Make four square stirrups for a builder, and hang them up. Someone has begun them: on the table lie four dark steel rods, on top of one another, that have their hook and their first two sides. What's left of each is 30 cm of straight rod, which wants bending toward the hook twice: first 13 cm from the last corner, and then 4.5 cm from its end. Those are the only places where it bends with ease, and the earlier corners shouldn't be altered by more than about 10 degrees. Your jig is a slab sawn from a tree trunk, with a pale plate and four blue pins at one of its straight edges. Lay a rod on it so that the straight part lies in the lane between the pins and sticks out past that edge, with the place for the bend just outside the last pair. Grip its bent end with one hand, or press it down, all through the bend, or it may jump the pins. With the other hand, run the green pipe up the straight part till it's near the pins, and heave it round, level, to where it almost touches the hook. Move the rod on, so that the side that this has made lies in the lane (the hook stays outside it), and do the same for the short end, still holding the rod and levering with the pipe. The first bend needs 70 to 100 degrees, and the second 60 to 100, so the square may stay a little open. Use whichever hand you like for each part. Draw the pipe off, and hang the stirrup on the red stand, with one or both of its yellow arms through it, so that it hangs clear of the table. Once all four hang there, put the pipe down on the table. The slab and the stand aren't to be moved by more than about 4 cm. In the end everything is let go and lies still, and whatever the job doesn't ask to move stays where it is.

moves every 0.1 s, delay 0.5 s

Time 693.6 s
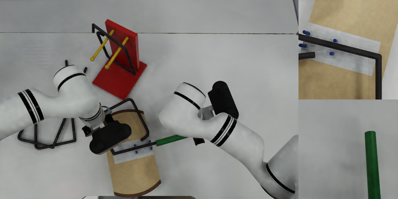C570 R536699297524597507526501404018e559621261 L465699299500600501412500453008e424600269

R506500500
R505500500
R504500500
R503500500
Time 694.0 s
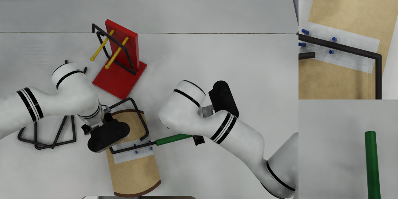C570 R536699296524597506525500403018e558620261 L465699299500600500411500453008e424600269

hold
hold
hold
hold
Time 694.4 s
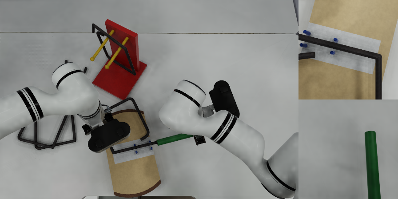C570 R537699296525597506524500403018e559620261 L465699299500600500412501453008e424600269

R500503500 L500503500503500500492
R500506500500501501490 L501506501505500499492
R499509499 L499510500
R499511499 L497511500
R498510499 L499511499
R498509499 L500510498
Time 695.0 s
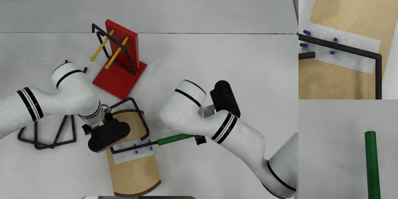C570 R538699297526596506524500403018e559620261 L466699299501600502412502453008e424600269

R498507499e500496503 L500508499499500502492
R498505500e501495504 L499507499498500503492
R497501509502492500490 L500503499
R493500517503485501490 L499502499
